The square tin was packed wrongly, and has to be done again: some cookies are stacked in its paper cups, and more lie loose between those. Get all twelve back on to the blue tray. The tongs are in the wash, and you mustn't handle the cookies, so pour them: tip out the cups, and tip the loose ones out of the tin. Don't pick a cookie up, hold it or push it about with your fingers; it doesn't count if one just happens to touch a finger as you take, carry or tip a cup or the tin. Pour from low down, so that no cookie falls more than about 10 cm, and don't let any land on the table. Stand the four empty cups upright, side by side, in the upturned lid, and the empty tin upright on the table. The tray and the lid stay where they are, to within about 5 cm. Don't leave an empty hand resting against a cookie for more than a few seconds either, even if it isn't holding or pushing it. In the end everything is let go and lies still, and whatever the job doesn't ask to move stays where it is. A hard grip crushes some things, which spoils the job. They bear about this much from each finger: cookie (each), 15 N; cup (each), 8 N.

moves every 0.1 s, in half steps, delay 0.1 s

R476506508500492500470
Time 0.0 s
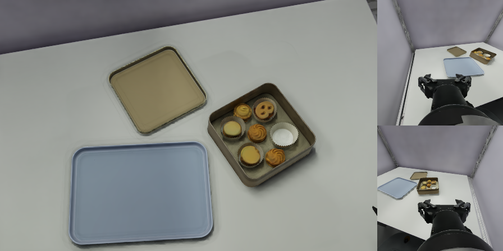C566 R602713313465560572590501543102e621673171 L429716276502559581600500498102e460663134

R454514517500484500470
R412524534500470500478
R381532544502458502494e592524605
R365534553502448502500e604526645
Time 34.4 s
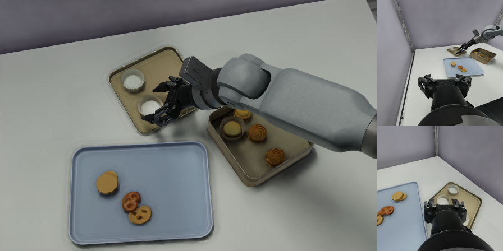C566 R481744378435573522533502594074e596660309 L429716276502559581600500498102e460663134

R516460499
R522446500
R531442498
R538446493502498500500
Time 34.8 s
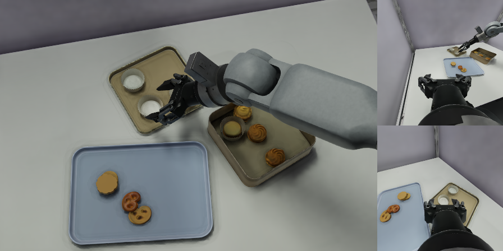C566 R485738376435573521533502594074e602657309 L429716276502559581600500498102e460663134

R578448485502484500500e574448496
R610448479502470500500e589436491
R635466488503466496500
R627478484500466498500
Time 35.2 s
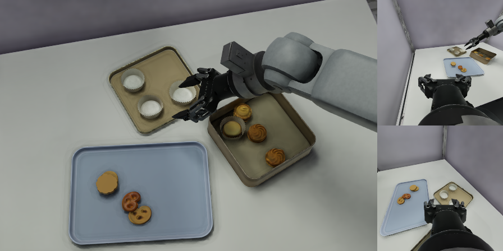C566 R501728372432572511517502598074e616648308 L429716276502559581600500498102e460663134

R616492488500470498500
R615502494502474498500
R605506494502476498500e534502480
R599506495500478498500e526508481
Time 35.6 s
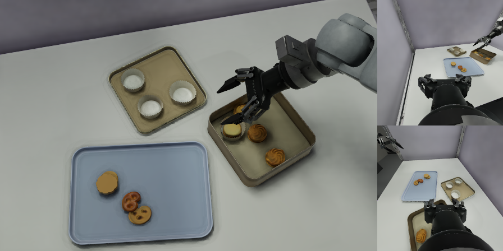C566 R524727368432573494493501600074e626642305 L429716276502559581600500498102e460663134

R570502497500486502500
R550502504500492500500
R524500503
R507498505
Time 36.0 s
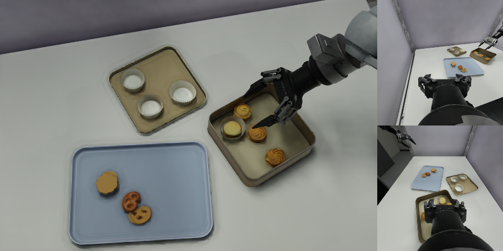C566 R536728366433573486482502598074e629643302 L429716276502559581600500498102e460663134

R501498504
R501498504
R501498504
R501498504
R501498504
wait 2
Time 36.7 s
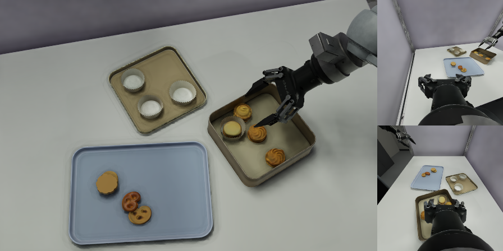C566 R537728367433573487482502598074e629643302 L429716276502559581600500498102e460663134

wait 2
R493514497500504500495
R485528495500508502495
R476546487500508502495
R470558486500506500500
R466558485
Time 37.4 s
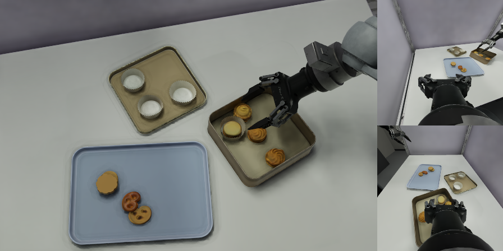C566 R534734367432573491487500599069e629646302 L429716276502559581600500498102e460663134

R470556488
R483542495
R489530496e488526498
R494520499500502500495e495520495
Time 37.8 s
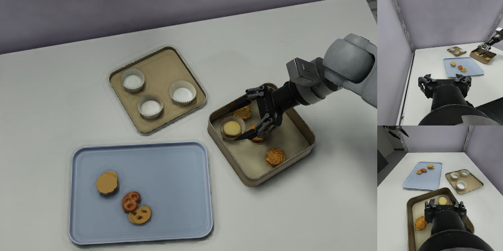C566 R529743365432573491487501599068e624650303 L429716276502559581600500498102e460663134

R494510499498502502495
R498504502500502502495
R498500500500502502495
R498502498500500500495
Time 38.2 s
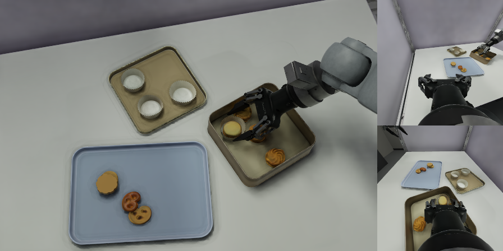C566 R528745365432573491488501599063e624653302 L429716276502559581600500498102e460663134

R498500500500500500495
R500500500500502500495
R500500500500500500495
R500500500500500500495
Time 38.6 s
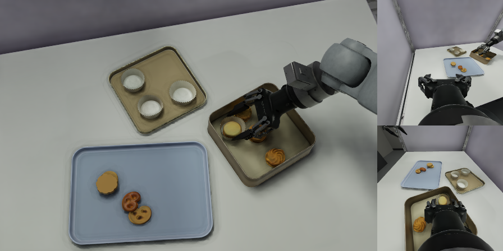C566 R528745365432573491488501599057e624653302 L429716276502559581600500498102e460663134

hold
hold
hold
R502486500498500500508
R504470501
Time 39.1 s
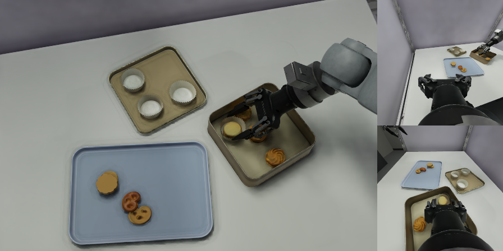C566 R528745365432573491488501599056e624652302 L429716276502559581600500498102e460663134

R506446503
R507432503
R506436503
R504446501500502502500
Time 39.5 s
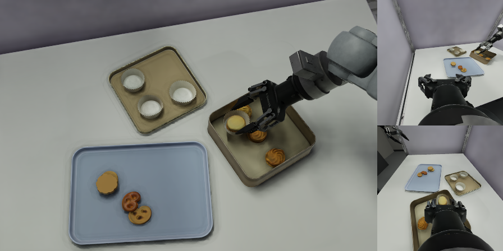C566 R529735365432573491488502599056e628649301 L429716276502559581600500498102e460663134

R472464476502508502500e526502481
R444478454502514502500
R411488422503514505500
R398492409505516505500
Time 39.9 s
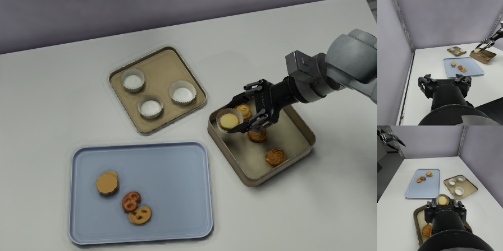C566 R523729361431573498498500600056e632649298 L429716276502559581600500498102e460663134

R390506397509512504500
R386520396516508503500e481566482
R405520410524492503500e476556489
R427514427528480503500
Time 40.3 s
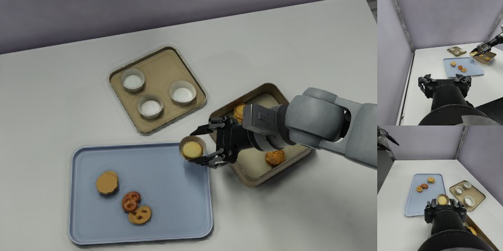C566 R503731344431571513507489599056e632657295 L429716276502559581600500498102e460663134

R451512458542472504500
R457514457552462506500
R467514461558458503500
R474514468563456502500
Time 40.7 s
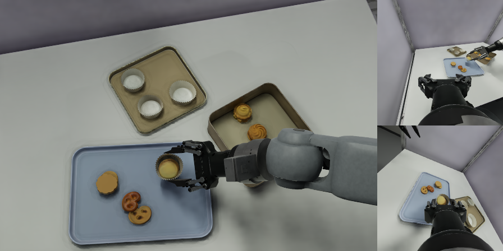C566 R492732336425562520487455588056e629660295 L429716276502559581600500498102e460663134

R484508479565456500500
R494506487565458499500e503502496
R499506494572456498500e505504495
R502508498578456497500
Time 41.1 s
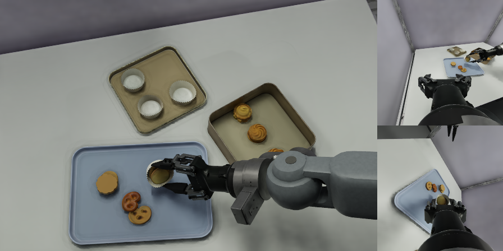C566 R487731331417550523464419545056e628659296 L429716276502559581600500498102e460663134

R506510499587458494500
R504506499591458493500
R503508496589462491500
R502506498589466493500e494508501
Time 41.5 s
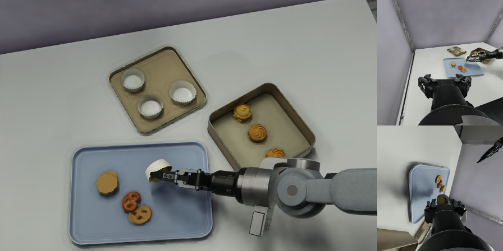C566 R487730329410537525457414473056e628658297 L429716276502559581600500498102e460663134

R502506498576472495500e494512497
R504510499564480494500
R500506498548486495500
R500506500531490496500
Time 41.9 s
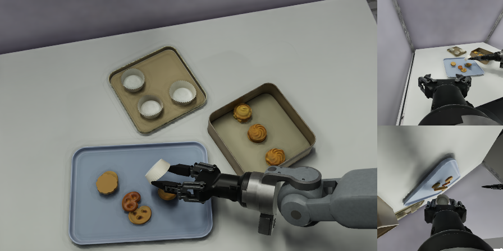C566 R487731326407526525464444425056e626659298 L429716276502559581600500498102e460663134

R502504502515496497500
R502504502e503508493
Re505508493
hold
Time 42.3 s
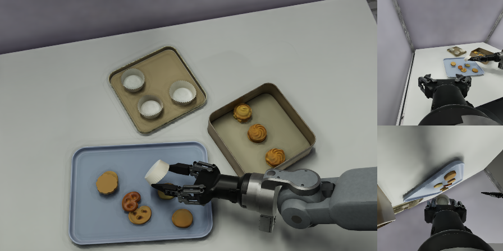C566 R487732326406525525466453419056e625659298 L429716276502559581600500498102e460663134

hold
hold
R502498511489504502500
R500494518479508502500
R499484535460516505500
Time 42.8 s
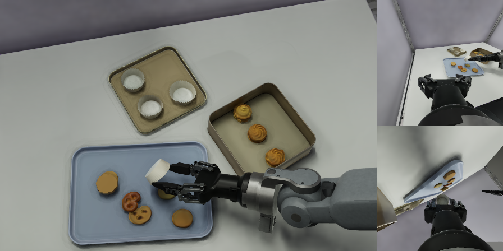C566 R487732327407526526464448423056e626660297 L429716276502559581600500498102e460663134

R499476549446524508500
R495466566435532512500
R496466575424536512500
R498466583418542515500e500520490
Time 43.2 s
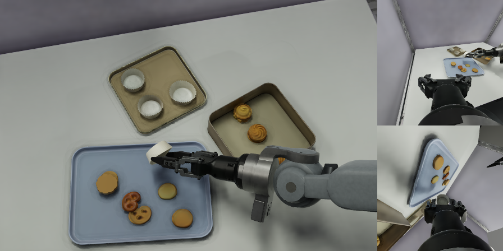C566 R487728340411535530456419463056e627660297 L429716276502559581600500498102e460663134

R498466591415550516500e492528488
R497472591417552516500
R493474586423552518500
R495484589429552517500
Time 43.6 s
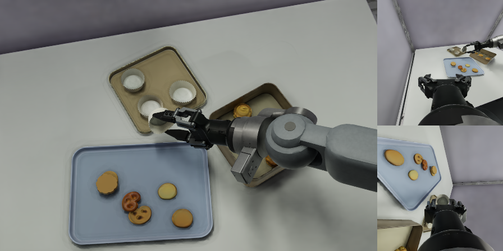C566 R488723360419547536465413535056e624664296 L429716276502559581600500498102e460663134

R498494585436550516500
R498502595434556516500e438540506
R498510606429562517500e421542509
R495514611431566519500
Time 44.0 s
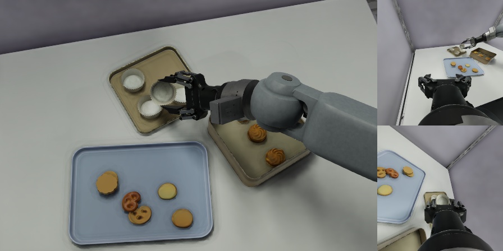C566 R489724379429558540499443582055e614669298 L429716276502559581600500498102e460663134

R500522616433570518500
R500526606440566517500
R499524598450560515500
R502528572466544510500
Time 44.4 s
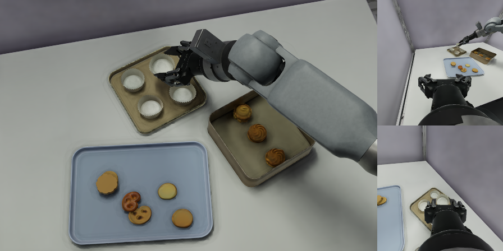C566 R490730399441569541546487588055e594673302 L429716276502559581600500498102e460663134

R501530547476530508500
R504536523487514504500
R504538509e486490508
R504540503e493492505
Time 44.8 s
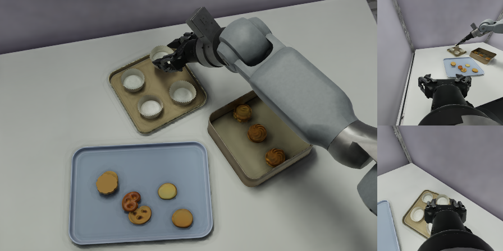C566 R490737407444572540561502579055e581672303 L429716276502559581600500498102e460663134

R506544503
R502536500
R498526498
R498516498500500498519
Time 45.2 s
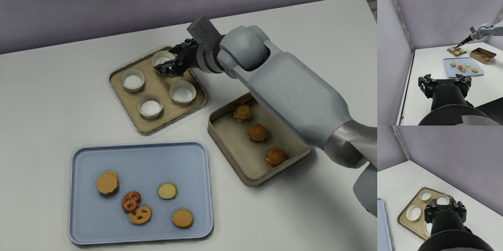C566 R490743407445572541561502579055e580671304 L429716276502559581600500498102e460663134

R500510498500500498519
R498504498500500500514e503494505
R498504498
R506502503
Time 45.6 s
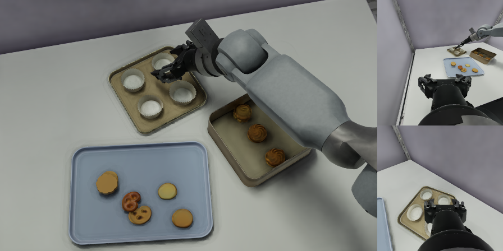C566 R489745406444573540561503579074e579671304 L429716276502559581600500498102e460663134

R503498505
hold
hold
hold
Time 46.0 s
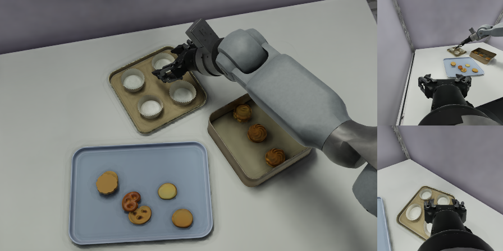C566 R490745407445573541561502579074e579671304 L429716276502559581600500498102e460663134

hold
hold
R505488497
R509476494
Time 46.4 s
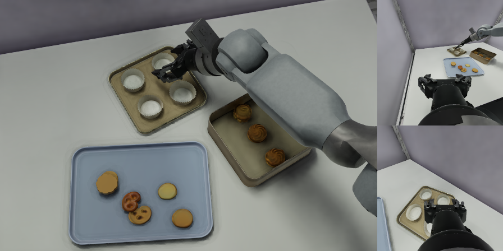C566 R490744407445573541561502579074e580671304 L429716276502559581600500498102e460663134

R512458488
R516446483
R525446474504502503500
R531454465505504505500e583508484
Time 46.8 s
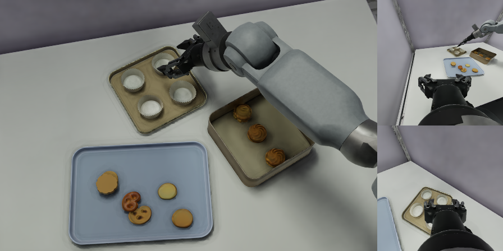C566 R495736405446573542562501579074e590672302 L429716276502559581600500498102e460663134

R557462436513518517460e622546436
R584464416522532523460
R600478385523536527465
R603470379527536528484
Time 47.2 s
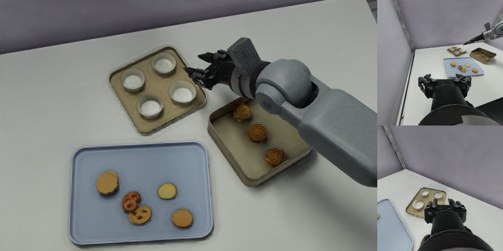C566 R511729393448560561576500565039e612681288 L429716276502559581600500498102e460663134

R607478399519526518494
R606490417510514510500
R622492448504508503500e602454428
R635506457493502497500
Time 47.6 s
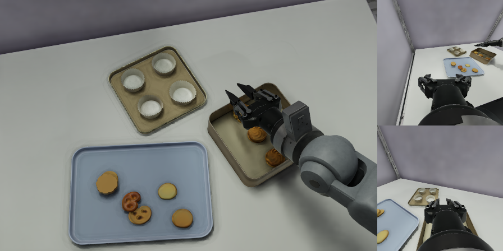C566 R534726375453546576586502551029e634685262 L429716276502559581600500498102e460663134

R638506472491500492500
R635508477489500492500
R601508483491498494500
R573504492493500493500e533462476
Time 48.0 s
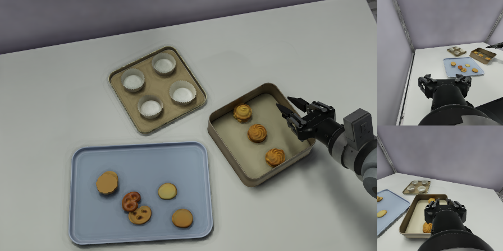C566 R561728369456553572586502551029e652671253 L429716276502559581600500498102e460663134

R532504494e511490484
R507498495
R495498495
R496500497
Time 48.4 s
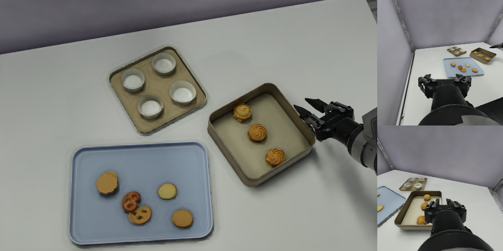C566 R567728368458556571586501550029e655667251 L429716276502559581600500498102e460663134

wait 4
R495510503502498502500
R491522506
R490542508
R486548511
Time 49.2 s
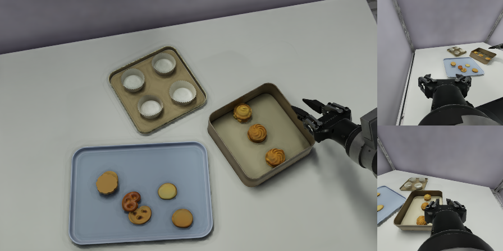C566 R566731369456555571586502552029e654669251 L429716276502559581600500498102e460663134

R489548514
R491544515500498500500
R496532511
R498524510
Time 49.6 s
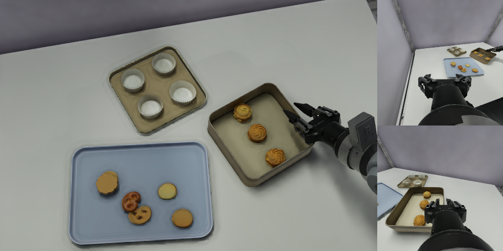C566 R564740371455555571585502552029e650674252 L429716276502559581600500498102e460663134

R497514506
R495508503
R498504502500500500471
R500502502500500500471
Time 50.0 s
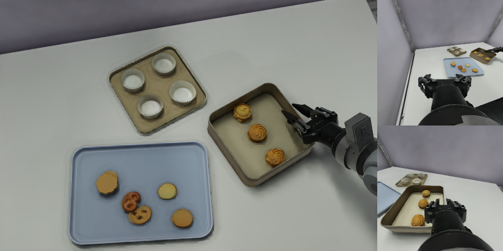C566 R564742372456555571585502552023e649676253 L429716276502559581600500498102e460663134

R500500500500500500482
R498500500
hold
hold
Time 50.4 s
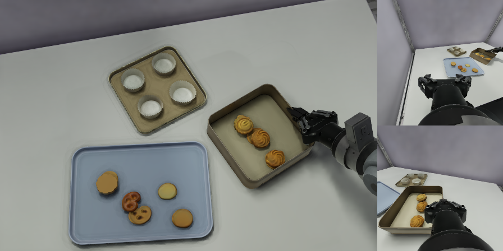C566 R564742372456555571585502552002e648676253 L429716276502559581600500498102e460663134

hold
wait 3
R500486500
R500474500
R498454502
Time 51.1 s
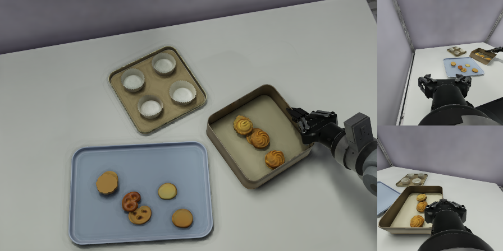C566 R563742371456556570585502552002e649675253 L429716276502559581600500498102e460663134

R499438506
R491444506
R485458505504496501498
R446464504505480495499
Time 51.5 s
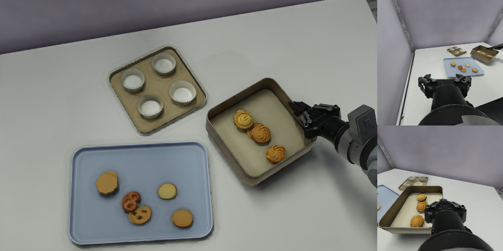C566 R562734371455556570585502553002e650673255 L429716276502559581600500498102e460663134

R413462507508466491498
R368450507512454488499
R345450502515446485499
R322440494521440486499
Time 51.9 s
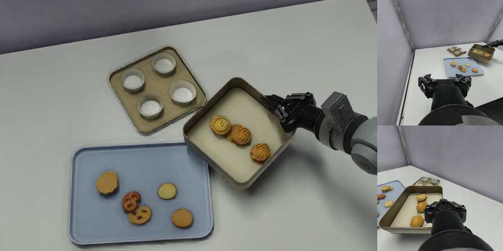C566 R542726373442556559567491574002e645673265 L429716276502559581600500498102e460663134

R317440489525438485499
R329440479527442487499
R344438476531448488499e419492580
R380440479535456488499e438492559
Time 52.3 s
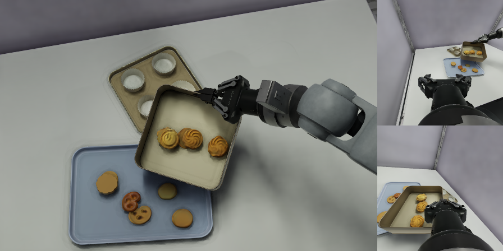C566 R505714370427555541528470591002e630672285 L429716276502559581600500498102e460663134

R402440481538464491499
R423436479550468493498
R425432469558468495499
R433438454562470496498
